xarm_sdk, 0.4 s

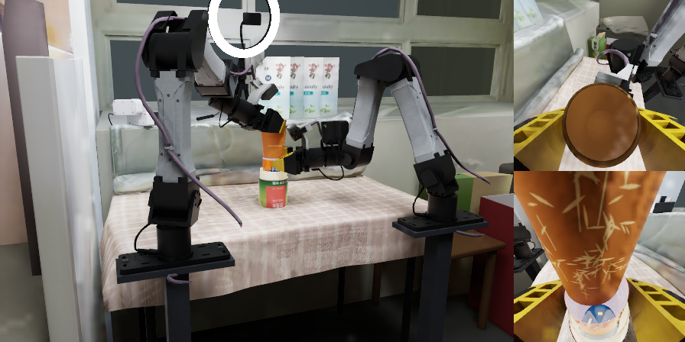R 313 -14 123, 21 98 -5, 98 -21 -1, 64. L 312 -10 217, 15 -88 -46, -98 -19 4, 72. Camera -745 411 353, 92 -33 -22, -33 -94 0
right.set_servo_cartesian([312.6, -13.8, 123.5, -169.6, -86.8, 67.6])
right.set_gripper_position(577)
left.set_servo_cartesian([311.9, -9.6, 216.5, 174.5, -62.6, -74.3])
left.set_gripper_position(647)

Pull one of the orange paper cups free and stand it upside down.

right.set_servo_cartesian([312.7, -13.8, 123.5, -170.9, -86.9, 68.9])
right.set_gripper_position(559)
left.set_servo_cartesian([313.4, -11.5, 242.4, 179.7, -65.2, -79.4])
left.set_gripper_position(633)
